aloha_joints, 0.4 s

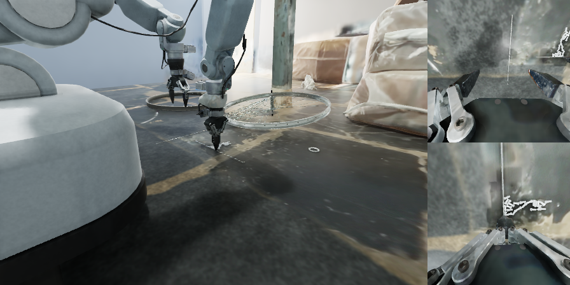R joints 7 87 -114 67 71 -30 -9, 371 -41 12, 0 1 -100, 100 1 0, 1. L joints 2 -42 72 -95 -135 28 -55, 371 204 136, 0 0 -100, 1 -100 0, 101. Camera -118 -621 338, 59 72 -37, 77 -64 -1
[0.040, -0.740, 1.248, -1.658, -2.359, 0.481, -0.962, 1.00, 0.131, 1.515, -1.991, 1.172, 1.232, -0.521, -0.160, 0.01]

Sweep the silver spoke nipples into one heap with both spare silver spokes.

[0.023, -0.742, 1.272, -1.658, -2.367, 0.473, -0.945, 1.00, 0.124, 1.520, -1.963, 1.077, 1.186, -0.515, -0.249, 0.00]
